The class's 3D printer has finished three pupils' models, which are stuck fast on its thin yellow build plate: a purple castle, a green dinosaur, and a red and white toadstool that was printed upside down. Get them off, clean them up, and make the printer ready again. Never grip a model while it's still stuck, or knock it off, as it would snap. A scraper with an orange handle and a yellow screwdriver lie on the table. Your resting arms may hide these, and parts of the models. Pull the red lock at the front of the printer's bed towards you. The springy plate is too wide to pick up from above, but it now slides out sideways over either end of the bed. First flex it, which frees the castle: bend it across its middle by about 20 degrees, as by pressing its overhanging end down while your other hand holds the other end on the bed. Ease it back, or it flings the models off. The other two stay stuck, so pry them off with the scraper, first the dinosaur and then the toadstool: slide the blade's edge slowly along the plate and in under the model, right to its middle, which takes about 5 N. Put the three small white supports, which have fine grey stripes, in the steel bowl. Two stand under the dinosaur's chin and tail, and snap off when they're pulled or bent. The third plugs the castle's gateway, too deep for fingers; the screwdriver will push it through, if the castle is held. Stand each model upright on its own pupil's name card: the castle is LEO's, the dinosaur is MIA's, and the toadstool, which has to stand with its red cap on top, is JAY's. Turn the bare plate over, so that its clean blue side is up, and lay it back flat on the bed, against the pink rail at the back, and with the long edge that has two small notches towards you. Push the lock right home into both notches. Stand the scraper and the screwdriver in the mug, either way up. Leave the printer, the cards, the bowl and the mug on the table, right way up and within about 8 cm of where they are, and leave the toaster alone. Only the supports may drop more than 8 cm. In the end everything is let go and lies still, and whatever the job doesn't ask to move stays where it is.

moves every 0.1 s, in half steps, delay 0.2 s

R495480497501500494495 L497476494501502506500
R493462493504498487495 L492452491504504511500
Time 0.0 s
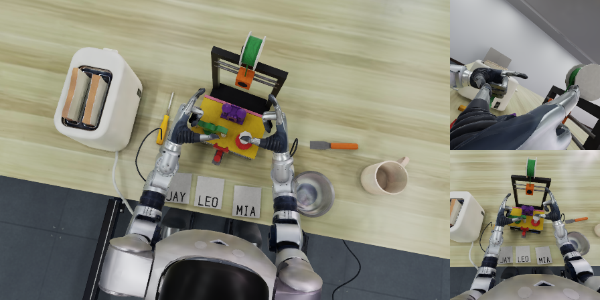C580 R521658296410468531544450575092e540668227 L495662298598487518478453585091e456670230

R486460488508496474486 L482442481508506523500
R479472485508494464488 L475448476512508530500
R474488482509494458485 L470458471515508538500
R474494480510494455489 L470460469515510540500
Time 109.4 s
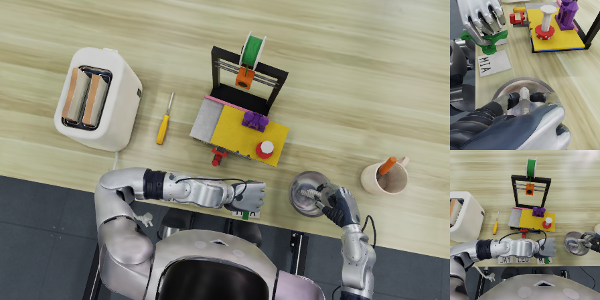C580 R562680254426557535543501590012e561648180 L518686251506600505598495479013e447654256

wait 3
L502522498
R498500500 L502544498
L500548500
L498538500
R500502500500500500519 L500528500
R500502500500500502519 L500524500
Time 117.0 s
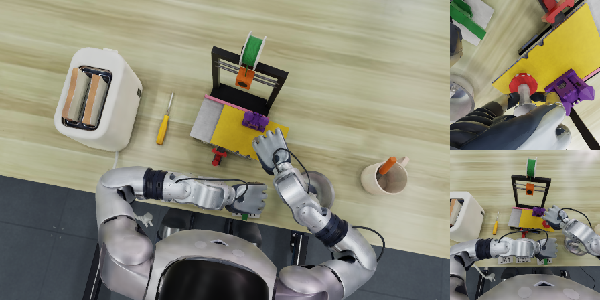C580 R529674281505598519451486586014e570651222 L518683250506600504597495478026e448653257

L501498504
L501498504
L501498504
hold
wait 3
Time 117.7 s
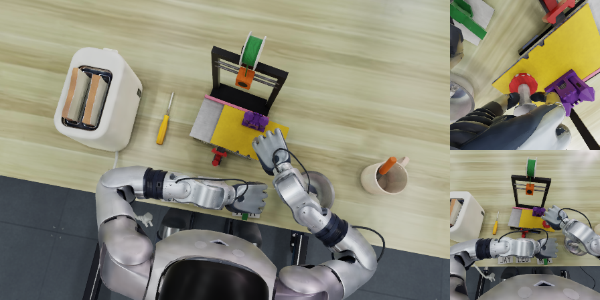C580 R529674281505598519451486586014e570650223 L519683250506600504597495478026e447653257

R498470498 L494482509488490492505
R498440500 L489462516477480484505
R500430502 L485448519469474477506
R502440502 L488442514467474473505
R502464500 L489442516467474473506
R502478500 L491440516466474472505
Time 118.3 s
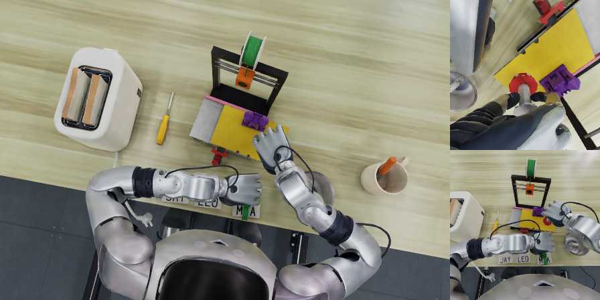C580 R528665281505598519450486585014e571647225 L516676254517598491598483494030e442651255

R502490502 L489440518467474473507
R503494504 L489442518467474473506
R499492506497506517490 L487442519467474473506
R493490507495510531490 L487444519467474473505
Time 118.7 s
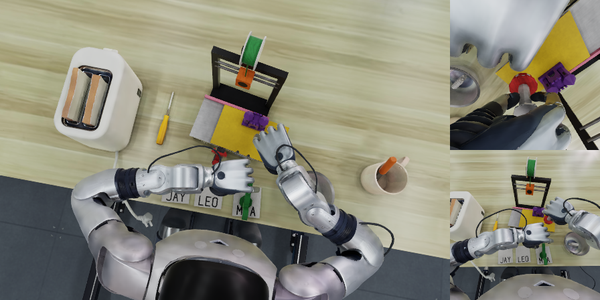C580 R528662281504598518450486585014e571647226 L514667258534591476594469516036e436649252

R490488510494514544490 L485442521469474475506
R490488510492514546490 L487442521469474475505
R492488510492514546490 L485444521469474475506
R492488510492512544490 L485444521467474475505
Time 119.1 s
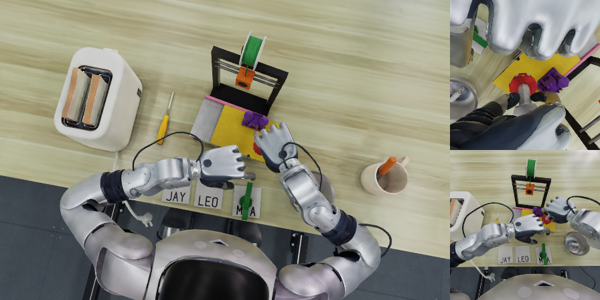C580 R526661281484598515458480588014e570649225 L511657261552579467584461538041e432648248

R490488510492512544490 L484448523467472475507
R490488512492512544490e479532494 L484452523467472475506
R490488510492514546490e476534492 L482460526467472477506
R492488510492514544490 L480466526469474477505
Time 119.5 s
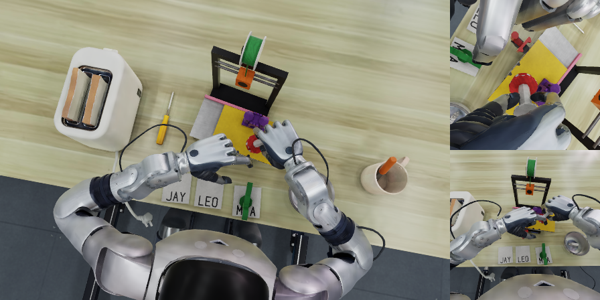C580 R523659282459590511470475592014e568653223 L509648265569562463569458559047e429648245

R494488509492512544490 L479476528469474477506
R492490510492512544490 L479482528469472475505
R489490508490512545490 L477490531467472475500
R489490508490512545490 L477498533467472477500
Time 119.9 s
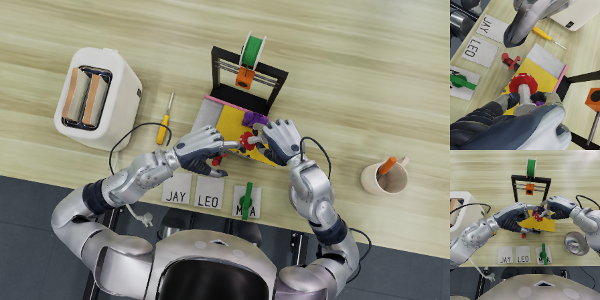C580 R521657284437577511484473595014e564658222 L505643270583544465552463577051e428649241

R489492508490512545490 L476508535469474477500
R489494506492512544490 L473516539467472477500
R487492506492510544490 L471526542467472477500
R487492506490510545490 L471530540467472477500
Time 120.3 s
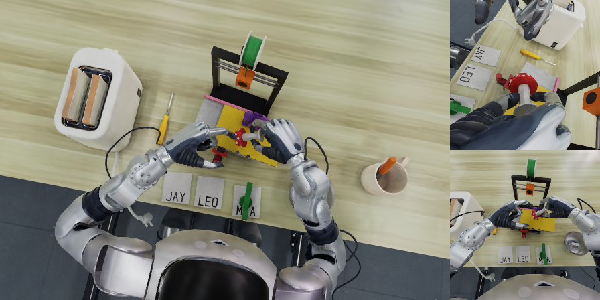C580 R519655285419558513498475597014e559662221 L501644276593525473534473590051e429653236

R489492506491508542490 L472534538470474479500
R491496504492508536490 L477530533474478482500
R490498502493506530490 L482524526479484485500
R492498499495502517490 L488516514488490490500
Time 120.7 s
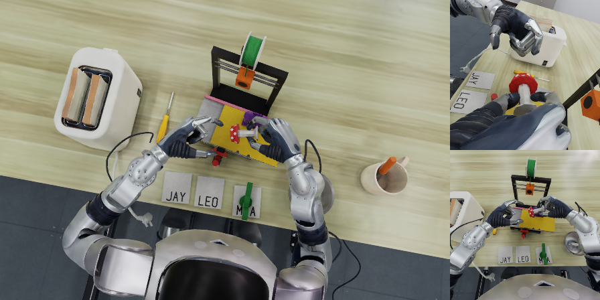C580 R517654286408536516509480598014e554666219 L497649282599509485516487598051e430656231

R492500499495502515490 L490516512488492492500
R492500499495502515490 L490514510491492494500
R490500500497502517490 L490516510488490492500
R492500499497500515490 L492514510489492494500
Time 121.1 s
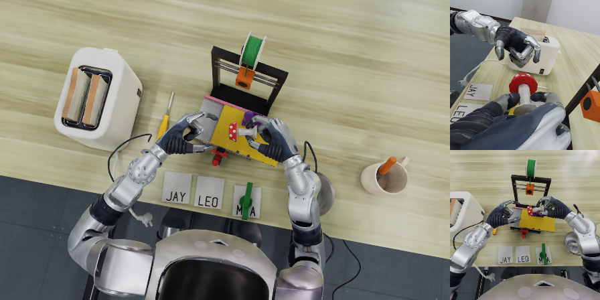C580 R516653287405527518514483598014e551668219 L495651285600502491510493599051e432658229

R492500499497500515490 L492514510489492494500
R490498500497500515490 L492516510489492494500
R489500498496500513490 L493512507491494494500
R491502497497500507490 L494510503493496497500
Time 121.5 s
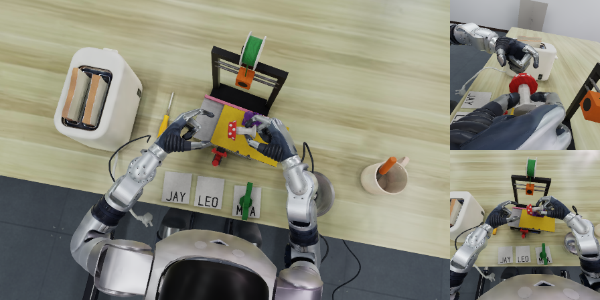C580 R515653287404520520517486598014e549669218 L494653287600498496504499600052e433659229

R493502497 L498508498
R493502497 L500506498
R491500496 L499504496
R491500496 L501504496
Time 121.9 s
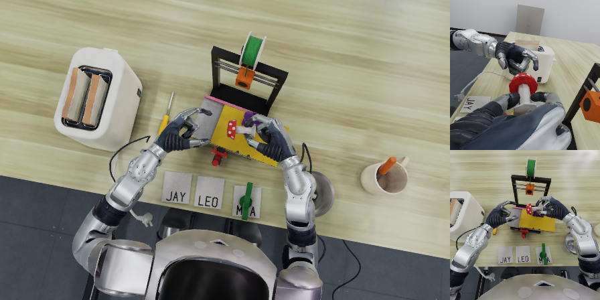C580 R515653287404518521519487597014e548669218 L493653288600496498502501600052e433660228

R491500496 L501504496
R491500496 L501504496
R491500496 L501504496
R491500496 L501504496
R493500495 L501504496
R495500497 L501504496
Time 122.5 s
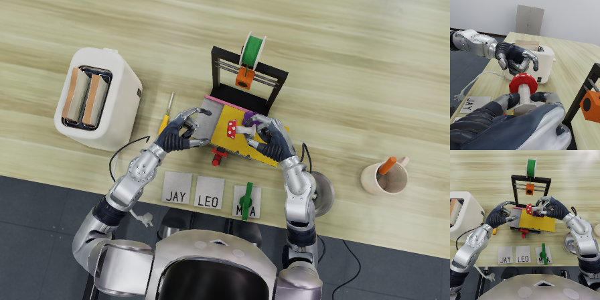C580 R515653287404517520518487597014e548669218 L493653288600496498502501600052e433660228

R496500499 L501504496
R496502499 L501502496
L501502496
hold
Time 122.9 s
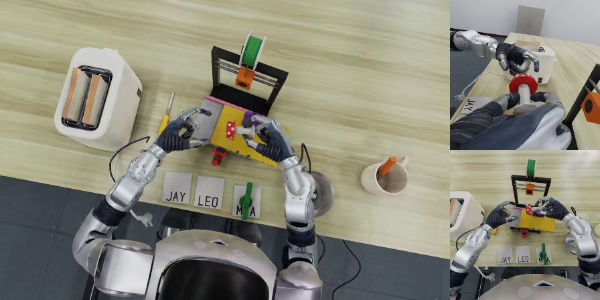C580 R515653287404517520518487598014e547669218 L493654288600496498502501600052e433660228

hold
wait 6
L517500503500504502500
L531500505501508504500
L534502506501508506500
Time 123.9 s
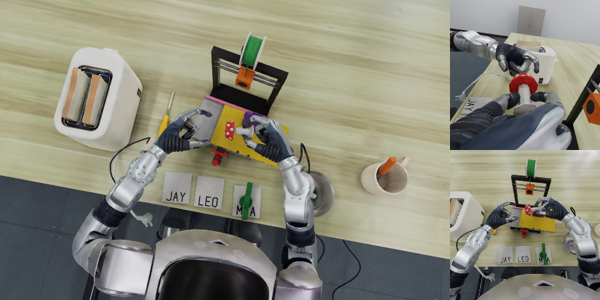C580 R514653287403517520518488598014e547669218 L494654287600496497503502600052e434660229

L525508506499506506500
L521508506
L519506507
L517506505499502504500
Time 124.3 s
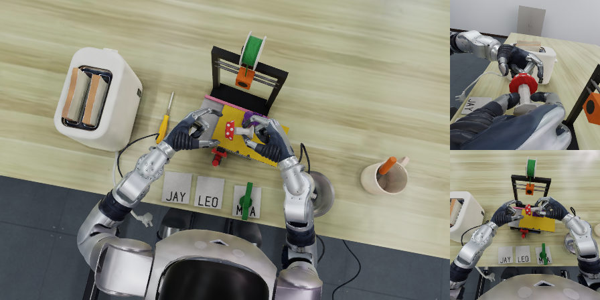C580 R514653287403517519518488598014e547669218 L500653287600498491509501600052e435660233

L515504503
L515504503
L515504503
L511502504
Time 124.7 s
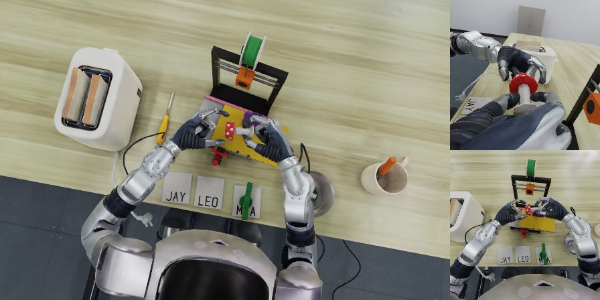C580 R514653287403517519518488598014e547669218 L503654288599499490510502599052e437661234

L505502503
L501500504
L501500504502498502460
L501500504502498502460
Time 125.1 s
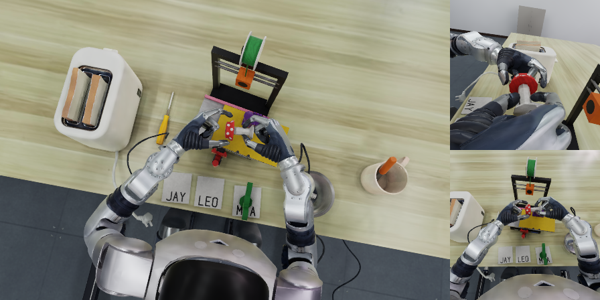C580 R514653287403517519518488598014e547669218 L504654287599499490510502599052e438661235

L499500504502498500466
L499498504502498500467
L499498504500498500467
L499500504
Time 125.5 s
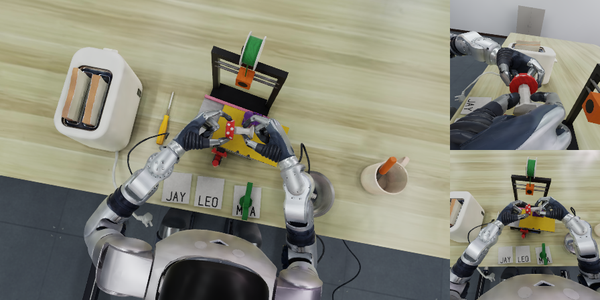C580 R514653287403517520518488598014e547669218 L504654287599499490510502599037e438662235

L499500504
L499498504
L499498504
L499500504
L499498506
L499500506
L499500504
L499498504
L499498504
L499498504
L499498504
L499498504
R500500500500500500537 L499498504
R500500500500500500537 L499498504
R500500500500500500525 L501500504
R500498500500500500505
R500500500
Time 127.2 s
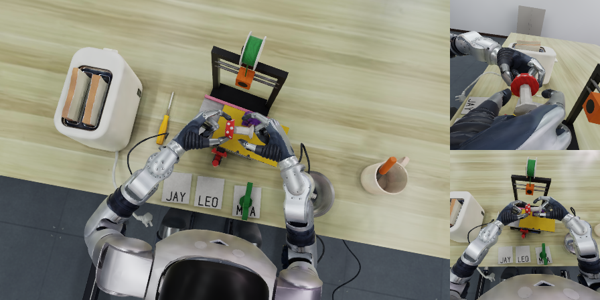C580 R514653287403517520518488598043e547669218 L504654288600499491509502600036e438662235

hold
hold
hold
hold
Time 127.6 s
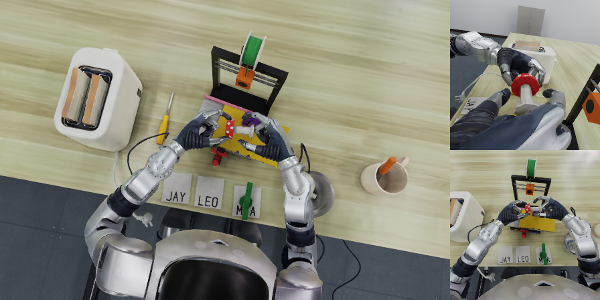C580 R514653287403517520518488598043e547669218 L504654288600499491509502600036e438662235

R530500499
R560500495
R564502503496504489500 L488508492510508512490
R550504507494506479500 L476516482519516525490
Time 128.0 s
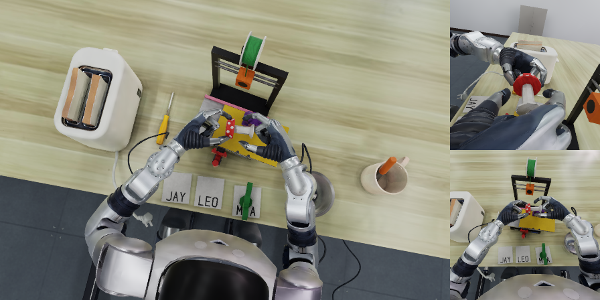C580 R518653286403518518516487598043e549668218 L504654288600499491509502600036e437661235

R531508513490506469500 L469522475524520532490
R525510516490508465500 L469522475526522532490
R517514517489508461500 L469520475526522532490
R513516516489508459500 L467520475526522532490
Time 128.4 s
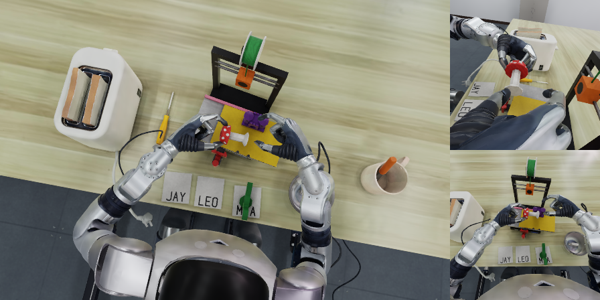C580 R524653287408534518515489598043e555665219 L500657284597517480521492597036e432657234

R511516518488508457500 L465520476526522532490
R511516518488510457500 L466522478526522532490
R514516520488510457500 L466522478526520532490
R516518520488510457500 L466522478526520532490
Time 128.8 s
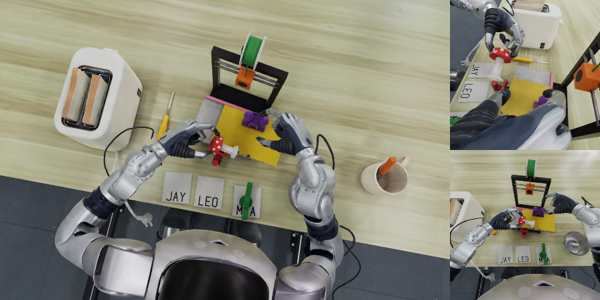C580 R524656290420557516514492599043e560660226 L495661280588538471537483591036e427652233

R516516520488512455500 L466522478526520534490
R518518521488512455500 L466520478526522534490
R520516521488514455496 L466522478526522534490
R522518520488514457500 L466522478526520534490
